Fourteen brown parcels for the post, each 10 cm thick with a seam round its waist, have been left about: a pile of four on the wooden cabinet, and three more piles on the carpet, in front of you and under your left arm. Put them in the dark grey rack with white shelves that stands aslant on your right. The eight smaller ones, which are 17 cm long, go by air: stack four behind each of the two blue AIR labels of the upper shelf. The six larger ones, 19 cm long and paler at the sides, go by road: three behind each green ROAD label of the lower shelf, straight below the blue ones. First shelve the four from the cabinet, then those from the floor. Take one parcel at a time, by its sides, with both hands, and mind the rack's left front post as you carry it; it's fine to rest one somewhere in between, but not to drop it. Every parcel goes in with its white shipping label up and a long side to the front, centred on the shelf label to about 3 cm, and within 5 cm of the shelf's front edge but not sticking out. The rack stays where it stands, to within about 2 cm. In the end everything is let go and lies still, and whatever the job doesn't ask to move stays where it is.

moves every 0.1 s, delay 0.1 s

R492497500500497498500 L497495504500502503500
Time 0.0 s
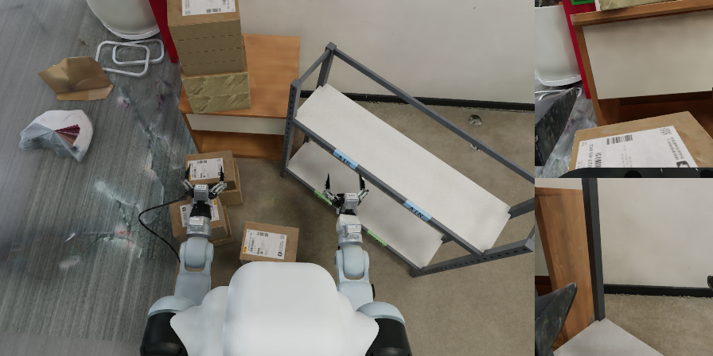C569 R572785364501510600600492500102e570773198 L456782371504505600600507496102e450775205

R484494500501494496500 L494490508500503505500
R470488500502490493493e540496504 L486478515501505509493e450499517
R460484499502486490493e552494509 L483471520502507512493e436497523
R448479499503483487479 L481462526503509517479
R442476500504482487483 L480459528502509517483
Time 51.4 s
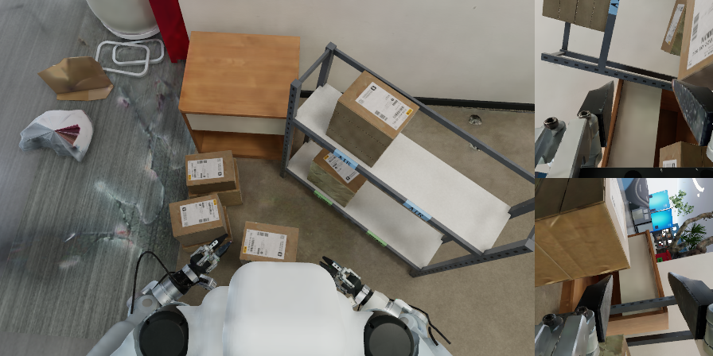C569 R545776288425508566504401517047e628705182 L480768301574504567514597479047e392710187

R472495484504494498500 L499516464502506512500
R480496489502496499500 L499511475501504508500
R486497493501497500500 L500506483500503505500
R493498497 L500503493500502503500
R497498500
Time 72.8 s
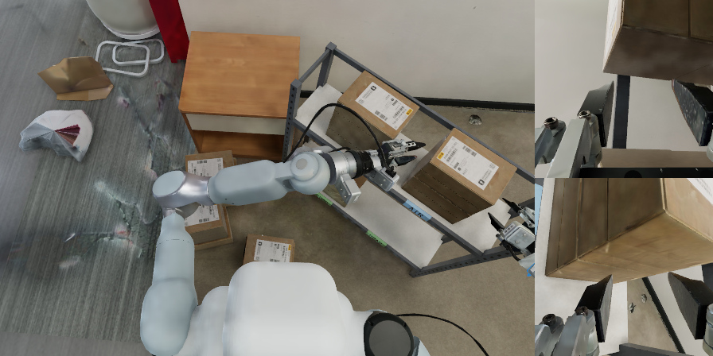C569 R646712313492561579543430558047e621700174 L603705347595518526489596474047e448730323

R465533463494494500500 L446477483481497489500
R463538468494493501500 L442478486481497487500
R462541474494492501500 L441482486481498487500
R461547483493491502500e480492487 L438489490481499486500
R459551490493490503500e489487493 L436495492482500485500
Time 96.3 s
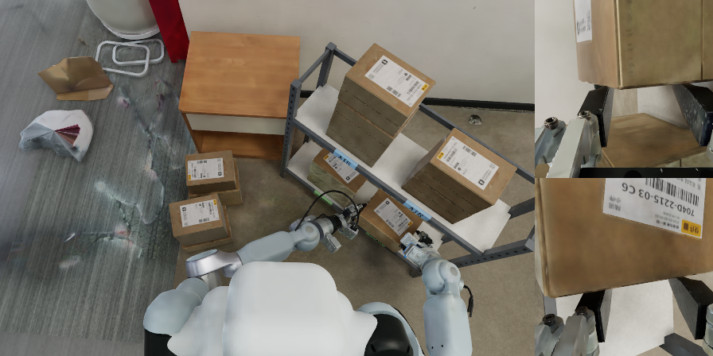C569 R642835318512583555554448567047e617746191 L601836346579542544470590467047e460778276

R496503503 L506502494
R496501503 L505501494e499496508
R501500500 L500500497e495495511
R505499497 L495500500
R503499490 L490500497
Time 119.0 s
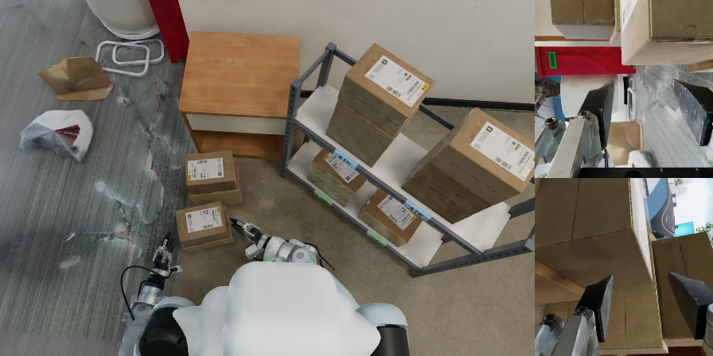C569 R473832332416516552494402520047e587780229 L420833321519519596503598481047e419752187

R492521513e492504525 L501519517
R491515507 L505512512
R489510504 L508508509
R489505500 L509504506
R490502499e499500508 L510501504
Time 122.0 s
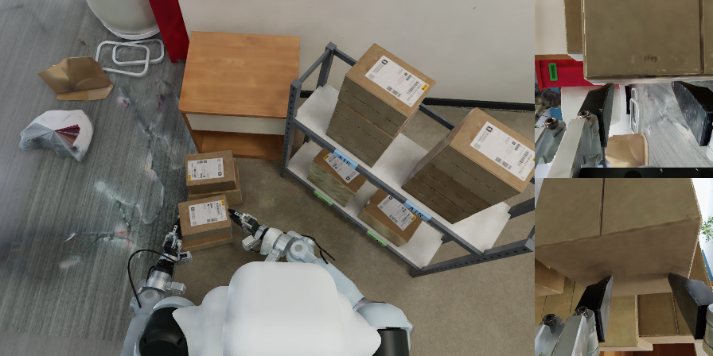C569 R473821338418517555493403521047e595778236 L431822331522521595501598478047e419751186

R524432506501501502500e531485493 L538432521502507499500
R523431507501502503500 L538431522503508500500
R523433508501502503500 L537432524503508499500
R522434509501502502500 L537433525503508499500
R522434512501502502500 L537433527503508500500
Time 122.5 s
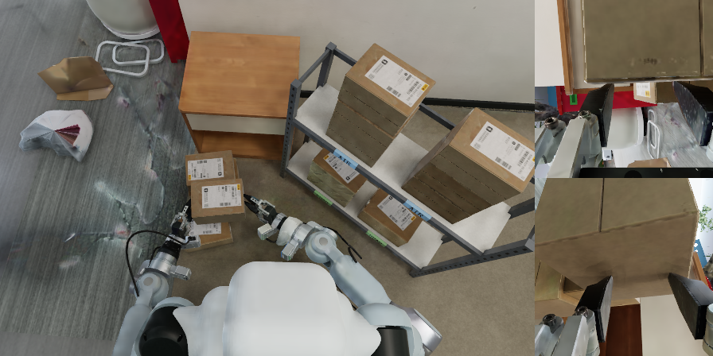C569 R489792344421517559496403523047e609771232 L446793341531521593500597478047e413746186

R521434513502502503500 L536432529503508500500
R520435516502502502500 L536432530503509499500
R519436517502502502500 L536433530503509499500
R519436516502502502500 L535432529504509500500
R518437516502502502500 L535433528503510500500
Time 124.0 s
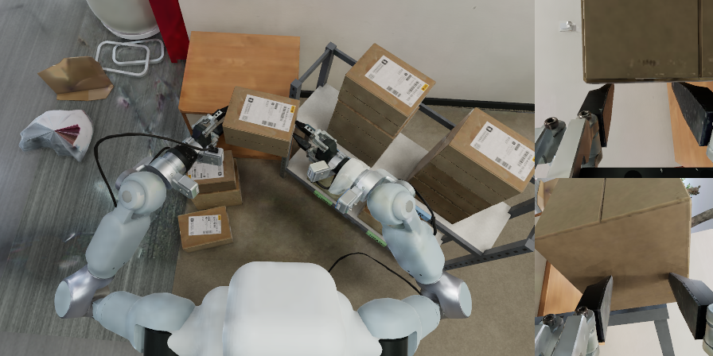C569 R524705364431513572505403522047e625755260 L484706376560520577494598480047e390747264

R516442484502502501500 L536440492502511500500
R517442482501502500500 L537440491502511499500
R521441481502503500500 L542439490502512499500
R524442482502504500500 L546440489501513500500
R530447486501505500500 L552444492501513500500
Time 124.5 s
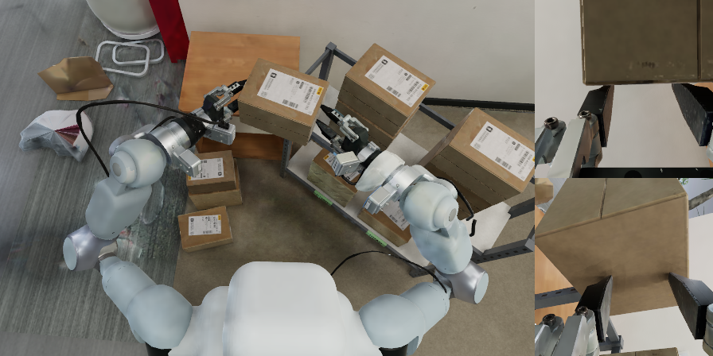C569 R537675357436511576507402520047e631741271 L498677375570519568491598481047e397734292

R535451488501506500500 L557448494501513500500
R542461495500506500500 L563458499501512500500
R545469501500506500500 L566465504501511500500
R549481509499507500500e518483476 L570478510500510500500e540470534
R550488514500507500500e517488471 L571485514501510500500e541474528
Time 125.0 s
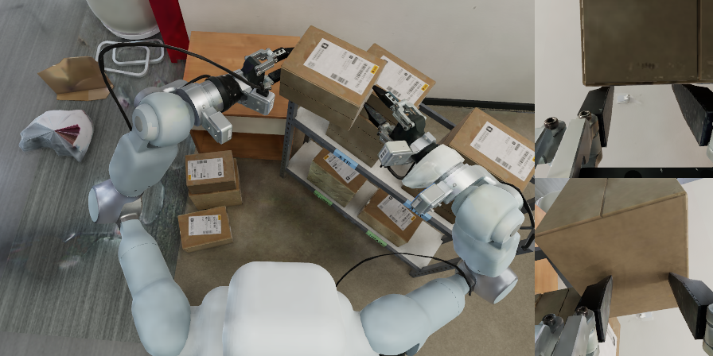C569 R560654355447510584510402518047e638727272 L524655379580518557490598483047e416717316

R551499518499506500500 L570495516501509501500
R550503520499505500500 L568500516500508501500
R542506518498505500500 L560503512500507501500
R535508515498504500500e505500483 L552504509501506501500
R524508511499502500500e505500484 L541503503501505501500
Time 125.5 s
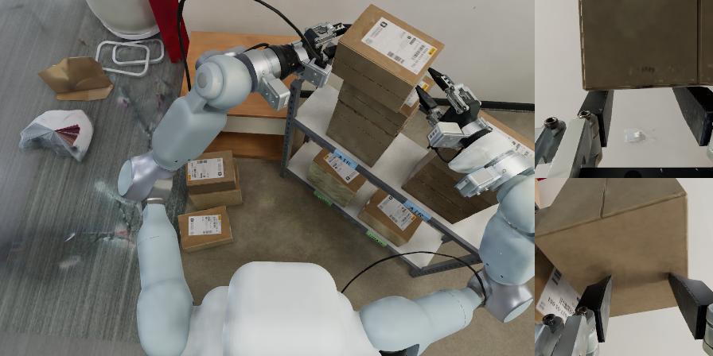C569 R586652363458510590512402517047e642726263 L553654391584518550488598484047e435709326

R517507508499502501500 L533502499500504501500
R506509504 L521504494501504501500e501491501
R499512501 L514507490501504500500e492495499
R494513499 L509509488501503501500
R494511498e500506492 L509506487501503500500
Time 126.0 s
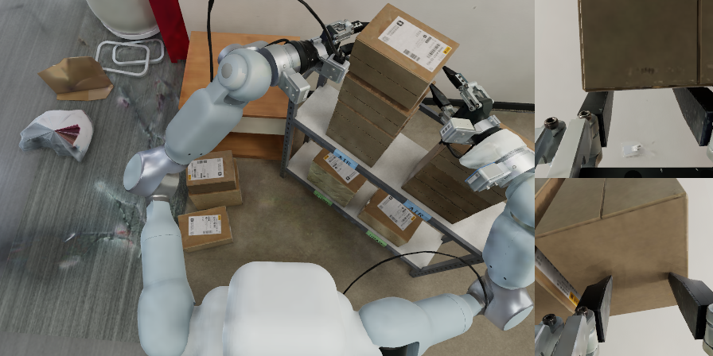C569 R593656367461511592513402517047e642728258 L561658395585519549487598484047e438707327

R495507497e501503491 L508503488501504500500
R496505496 L508501489501504500500
R500503493 L503498493501503500500e492494499
R503502491 L498498497e490493498
R506501491 L494497502
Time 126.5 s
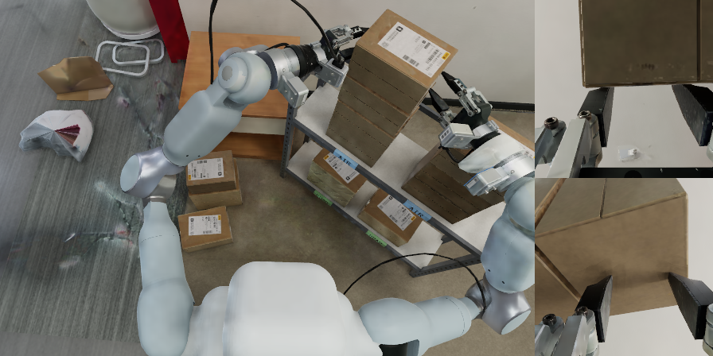C569 R594658365461511591513402517047e642730256 L561660393586519547487598484047e436707327

R509500491e502501490 L490497507
R506500495e503499490 L492498506
R503500499 L495497504
L498497501
L498497501
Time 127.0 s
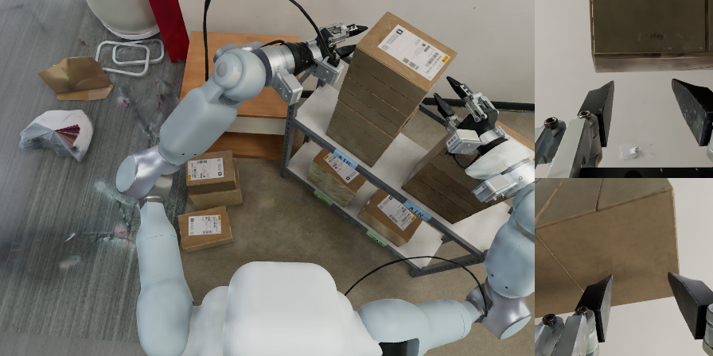C569 R596658362460511591513402517047e642731254 L559660395586519547486598485047e434707326

L498497501
L498497501
L499498501
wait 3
R495503492500498500500 L495508498
R491505485500497500500 L491516495501499499500
R482511477499495499500 L485531490501499498500
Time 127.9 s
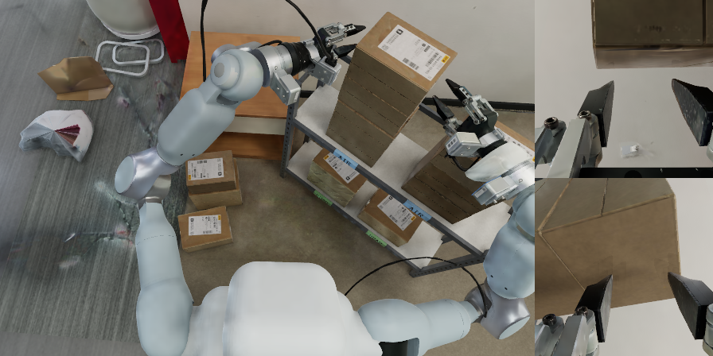C569 R595659360459511590513402518047e641732253 L557660395586518547487598486047e432709325

R476515471498493499500e496513488 L482542485501499497500
R470521470498492499500e495516483 L477552483501498497500
R467527472498491499500 L477557478501498497500
R463533477498490499500 L477559476500498497500
R463535482498491499500e491519481 L478559476500498496500
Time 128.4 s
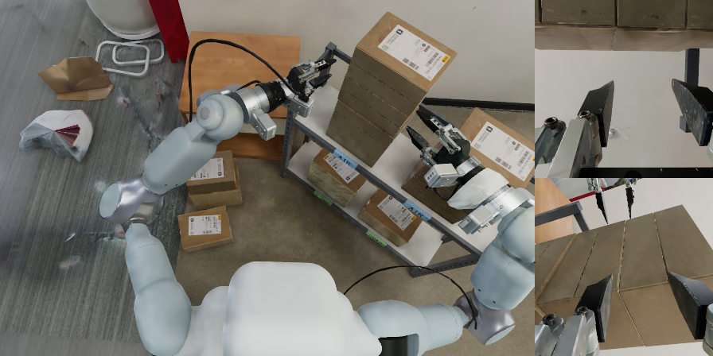C569 R581669347446514583509403522047e638741249 L545683389585512552493599488047e417728313

R462539487497491498500e494513475 L477559477500497496500
R463542492496491498500 L477561476499497497500
R463545497496491499500 L478560477498496497500
R464547500496491499500 L478561479498496498500e479526447
R464550501495492499500e495508480 L477561479498496498500e481521447
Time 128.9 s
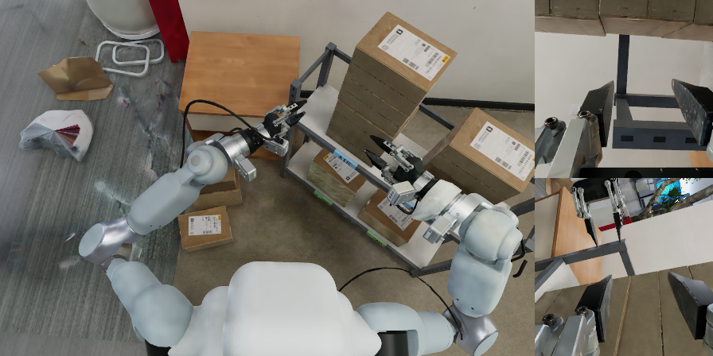C569 R562690343434519573503404528047e632750241 L532713380581507558501599487047e401744289

R465551503495493499500e497504480 L475560481497495497500
R466555503494493499500 L474560481497495498500
R466555503494493500500 L474560481497494498500
R467556502495494500500 L473561481496494498500
R468556501495495500500 L473561480496494499500
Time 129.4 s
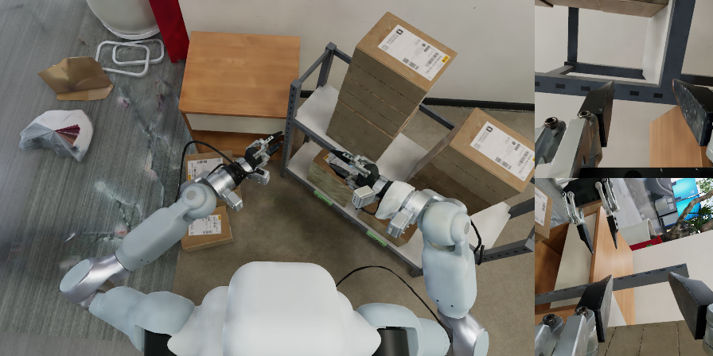C569 R545716346427526563498407536047e628755234 L517741372575504566507599485047e391748264

R468556499494495500500 L470560480496493500500
R469556498495495500500 L468561480496493500500e492495463
R470556496495496500500 L467560479496493500500e494495465
R470557495495497501500 L464558480496493500500
R470556493496498501500 L462556479496492501500
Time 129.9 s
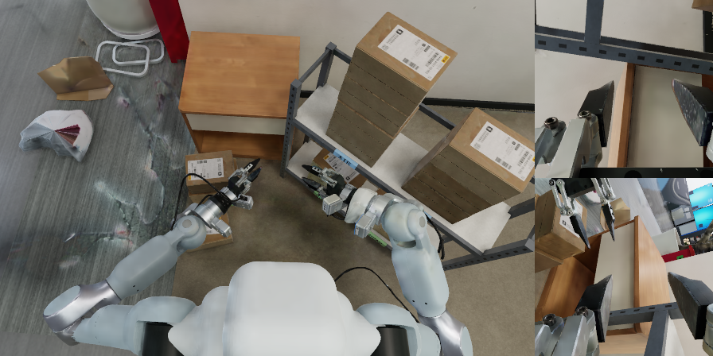C569 R532742347423530556495409542047e622761230 L502767364567506574510598482047e385745247

R470557492495498500500 L462556478496492501500
R470556490495498500500e485510490 L462555475496493501500
R471556490496498500500e485510490 L460555474496493502500
R471557488496498499500 L460552472496492502500
R471556489496499499500 L459551471496492502500
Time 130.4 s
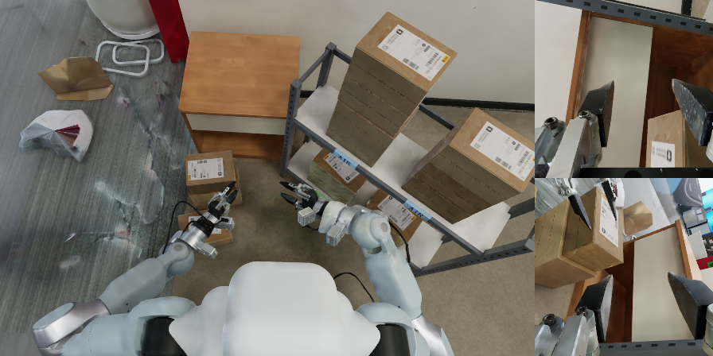C569 R516773343422534552493412547047e612767223 L480794353555510583513597480047e382740235

R470555487496499500500 L458549469496492503500
R470556486496499500500 L457548469495492504500
R471556485496500499500 L457546467495492504500e502496480
R472556485496500498500 L456543465496492504500e504498479
R471555483496500498500 L456541464496491504500
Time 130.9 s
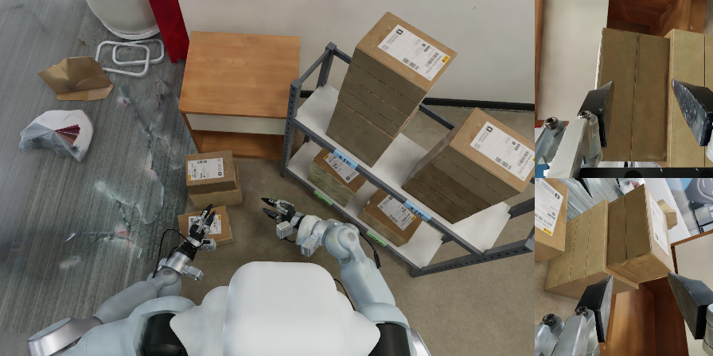C569 R501800338423538551491414551047e600773219 L457816339542517589511597476047e382737227

R472555483497500498500 L456539463495491504500
R472556481497500499500 L456537461495491504500
R473556481497500498500 L456536460496491505500
R474554481497499498500 L459534460496490505500
R475550482497500498500e489505507 L461533461496490505500
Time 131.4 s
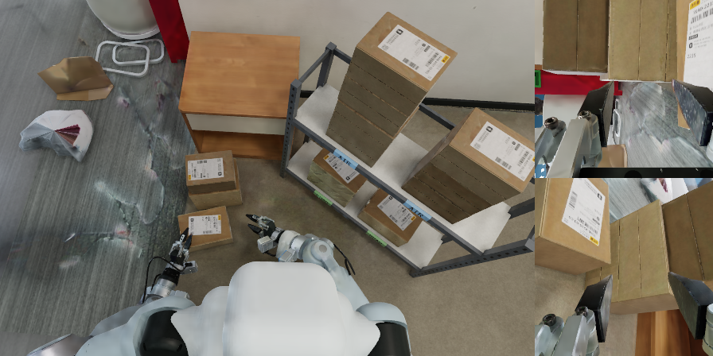C569 R487827331424542549488416554047e590777217 L434834321525525594508596472047e384736219

R481543485498500498500e494504509 L469526466496492504500
R483535487 L474522471497493504500
R488525492499500498500 L483514480498495503500
R492518494 L488511485498497502500
R495507498e503501507 L494505492
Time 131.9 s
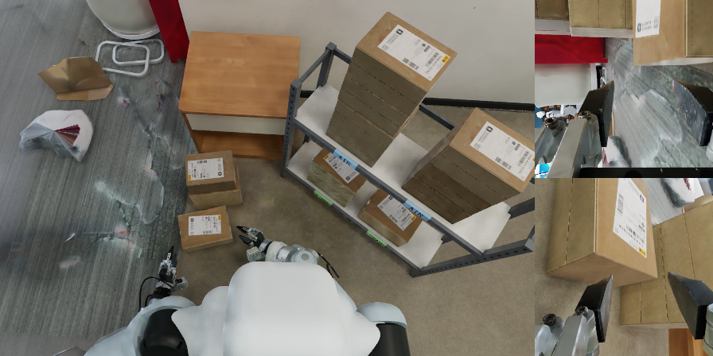C569 R479844325425545549486418556047e586779219 L420845308512531594506595469047e387738213

R498503499e505500507 L498503496
L501501498
L501500498
L501500498
hold
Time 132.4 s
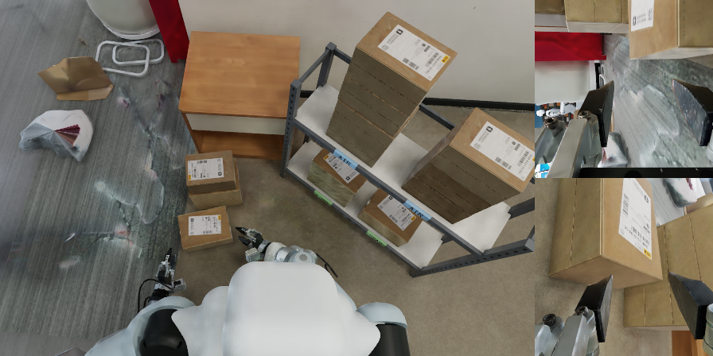C569 R478845324425546548486418556047e586779221 L419845306511531594505595468047e387738212

hold
hold
R499506505 L500506505
R498512510 L499512510
R495521516 L496522517
R494528520e492507532 L493528522
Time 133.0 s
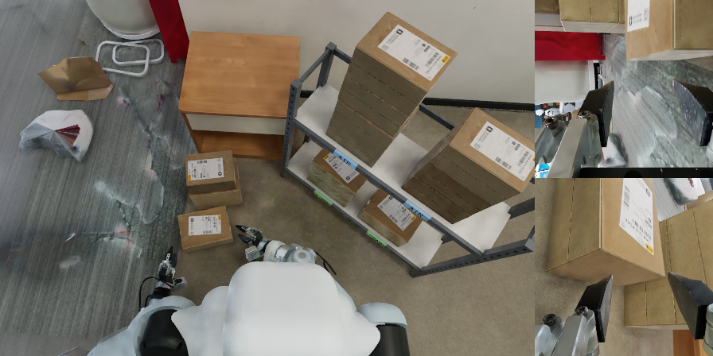C569 R478849328425545549486418556047e585780224 L419849309511531594506595468047e389742213

R493531522e492506536 L493529524
R494532521 L494528524
R490525515 L499524519
R490521511 L500519516
R489514505e494501521 L504513512
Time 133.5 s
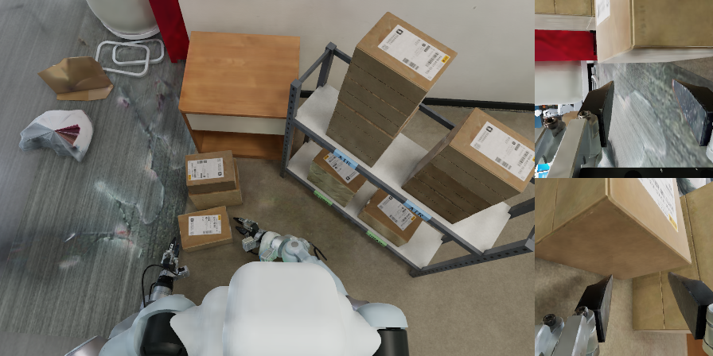C569 R474861338426545549487418555047e579783238 L418862320511531595506595468047e396754218

R489509502e499500518 L507508509
R489505498 L510504505
R488502496 L511502504
R488499495 L511500504
R490499496e502499508 L511499505
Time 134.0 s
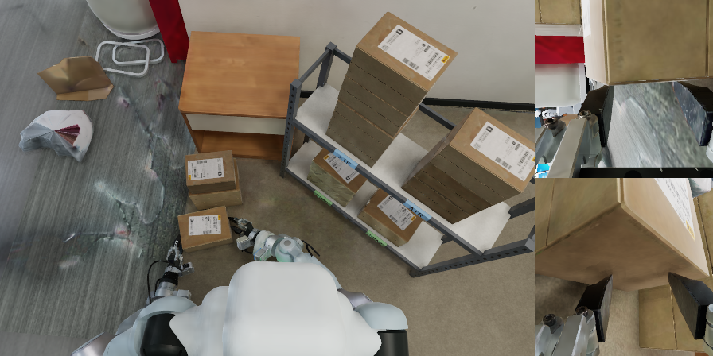C569 R469865339426546549486418556047e577783244 L422865323510531594505595468047e399757219

R492493495e508498508 L510493503
R493486494 L509487502
R491478495 L507480502
R490474495 L506477503
R492481496 L508484503
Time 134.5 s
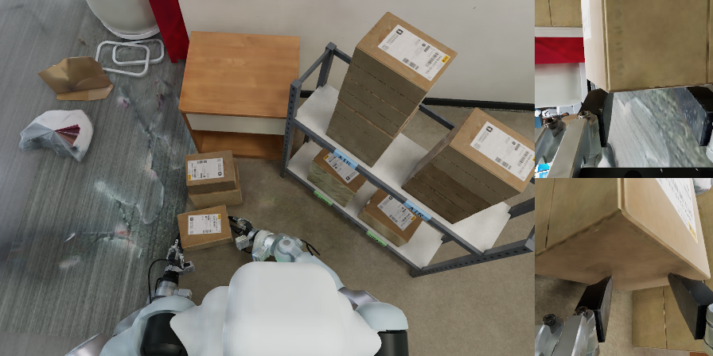C569 R469861339427547549485418556047e580782245 L422860323509532594505594467047e397755219

R492490496e504499503 L508492502
R492494495e502499504 L507497502
R491494495 L506497502
R491494496 L506497502
R491494495 L506497502
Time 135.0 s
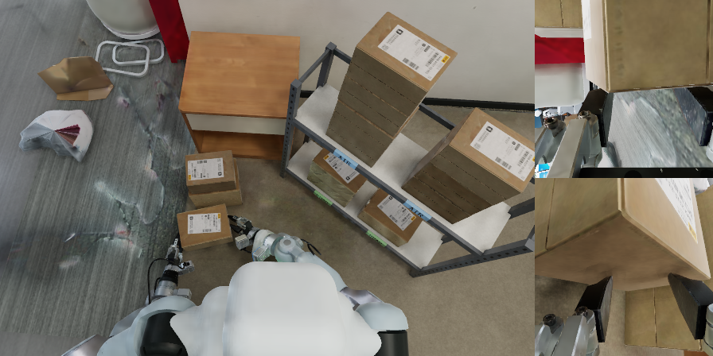C569 R469859339427547550486418556047e583782244 L423858323509532594505594468047e395752218

R492495496 L506498502
R492495496 L506498502
R492495496 L506498502
R492495496 L506498502
R492495496 L506498502
R492495496 L506498502
R492495496 L506498502
R492495496 L506498502
R492495496 L506498502
R492495496 L506498502
R493495496 L506498502
R501492495500500501500 L513494503501503499500
R508489494500502501500 L520491504501505499500
R523484492500506500500 L535486505501508498500
R534480491500508499500 L545481505501511497500
R545474490500510499500e537487469 L555476507501514497500
R550470489501512500500e538483465 L561472509501516497500
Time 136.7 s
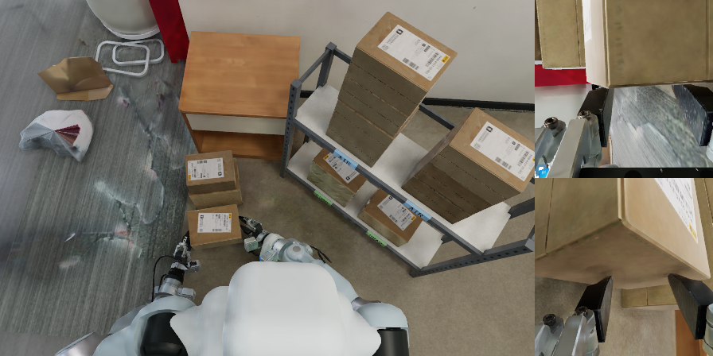C569 R480854337432548556489418557047e590780237 L433853325519531593503595468047e393750219

R553468488501513499500 L565471510501516497500
R553468488500514499500 L565471509501516497500
R553468489500514499500 L566471508501515497500
R553469489501513499500 L566471507500514497500
R553470489501513499500 L568471506500513497500
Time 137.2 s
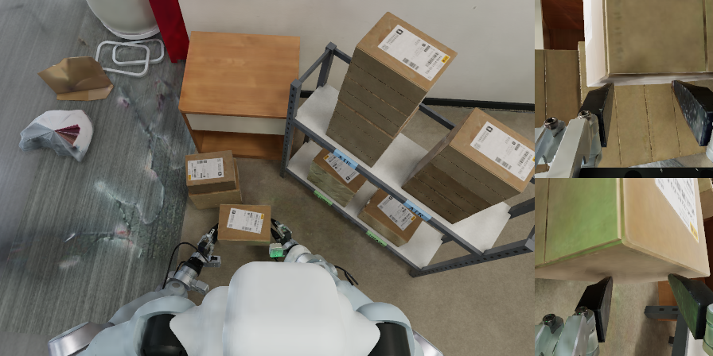C569 R514841331454551572501419558047e609767217 L466840329546531583495595468047e389748226

R553470489500513499500 L569471505501513497500
R554471488500512499500 L570472503501512497500e509514506
R555471488501512498500 L570472501500511497500e512516506
R554471487500512498500 L570471498500511497500
R554471486500511499500 L570471497500511498500
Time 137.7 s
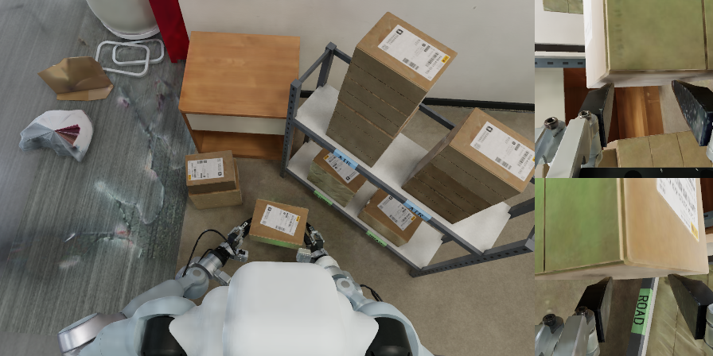C569 R546829325476554581511419557047e620751202 L497828331562530573490595469047e392753231

R554471484500511498500e510460468 L571472494500511497500
R554471483500511498500e504460466 L571472491500511497500
R553472481500512499500 L570473489500512497500
R554472482501511498500 L570472487499512497500
R552472482500510498500 L570473487499512498500
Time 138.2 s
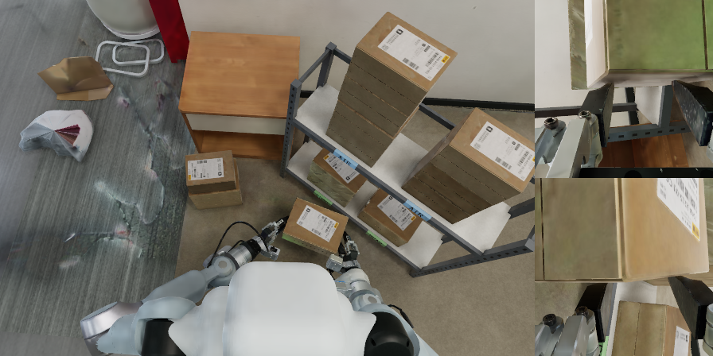C569 R576817314497555583521419555047e624730187 L530817329574530560485595471047e401763239

R553472483500510498500e492457471 L570473486500512498500e533525516
R552473486501510498500e484463470 L569474489500511498500e537525517
R552475487500511499500 L569476491499511498500
R551478496500510499500 L569481498499510498500
R550482504501508499500 L568486505500508499500
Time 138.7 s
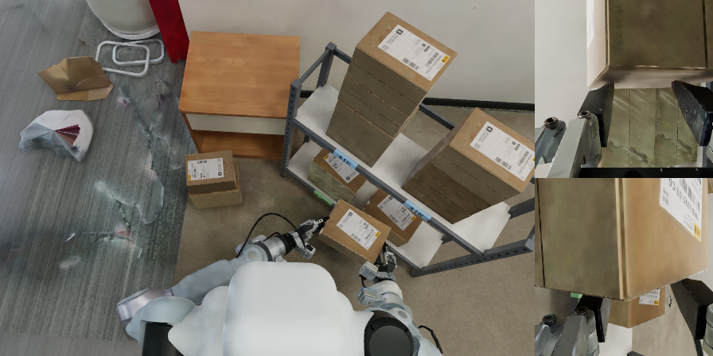C569 R606806304517557580530419551047e620711175 L563805326583530546481595474047e419774249

R548489516501506499500 L565494515500505500500
R547496525501505499500e502516505 L562501520500503500500
R544500535501503499500e509525514 L557507527501501501500
R541504539501502500500 L553511530500500502500
R533505539 L544513528500499502500
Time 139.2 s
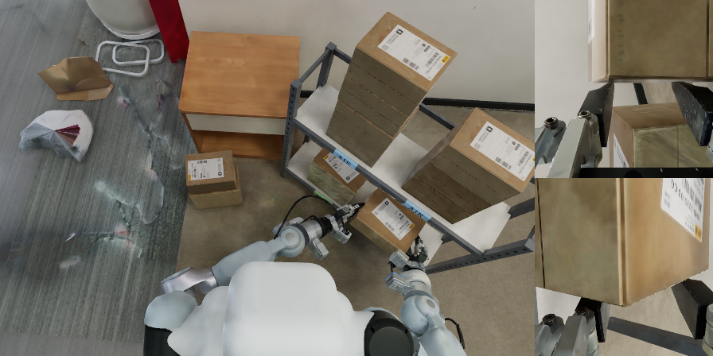C569 R633805311529557577536419547047e620714176 L592803339585530544479595476047e446781264

R526505535 L537513523500498501500e535492530
R517504527 L528512515500498501500e524491527
R512503521501499500500 L522510508
R503506513 L514512500
R497508508 L508513495
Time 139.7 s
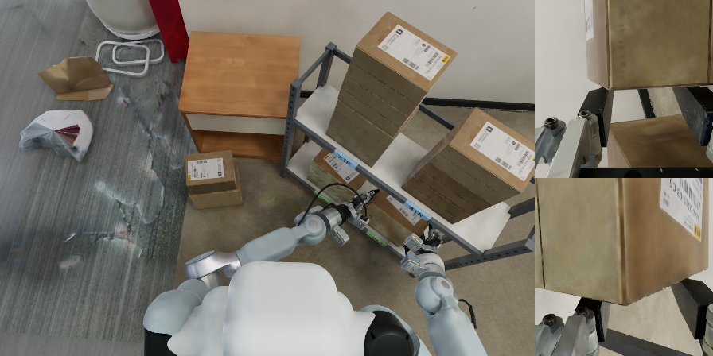C569 R646809323530557577536419546047e627721185 L605807352582530549479595477047e461778275

R495508505 L506513492e499496510
R496505505 L506510492e498495512
R496501505 L505506493
R496500505 L503504494
R501499501 L498503496
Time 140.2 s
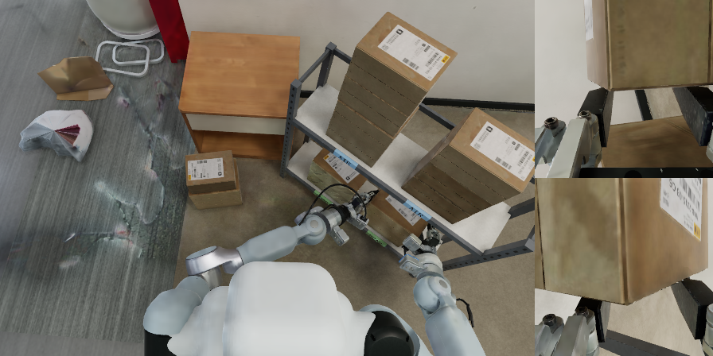C569 R646813323530556577536419546047e627723186 L606812352582531549479595477047e461777279

R506499498 L494503499e490495511
R510499495 L491503503e488493514
R514499492 L489503507
R511500494 L492504507
R507500498 L496504504
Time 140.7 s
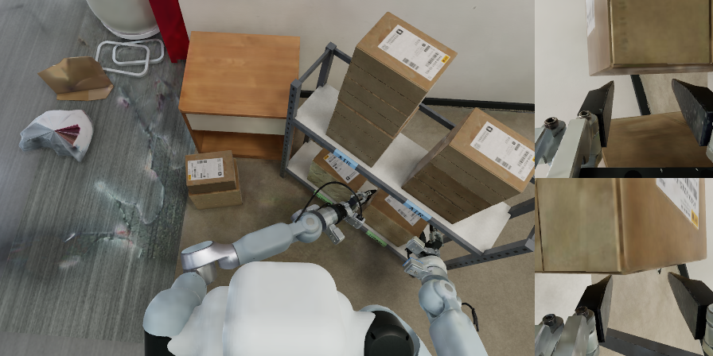C569 R648812321527556578536419546047e627722185 L604811352583530547479595477047e457775282

R505499501 L497503503
R505499500 L497504503
R505500500 L497504503
R503500500 L497503502
L498502502
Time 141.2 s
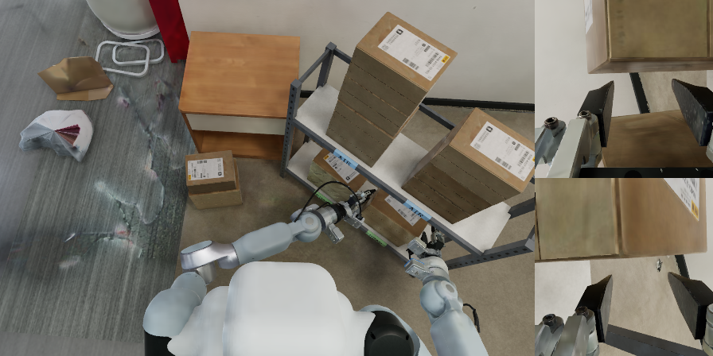C569 R649812321528556578536419546047e627721185 L603812353583530547479595477047e457775282

L498502502
L499501501
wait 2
R497501494501499500500 L493496497498498499500
R494503487 L487491494497496499500
R487508474501497502500 L479482488494494497500
